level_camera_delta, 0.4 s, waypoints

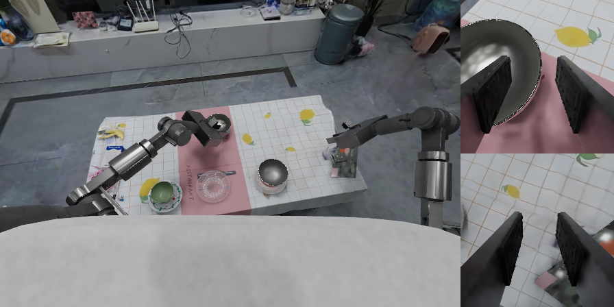R 408 718 493, -32 87 39, 85 7 53, 27. L -43 794 592, 53 71 47, 61 6 -79, 36. Base. Camera 883, 0 86 51, 100 0 0

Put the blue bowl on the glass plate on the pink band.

R500500500500500500501 L512532507500501500501 B500500500
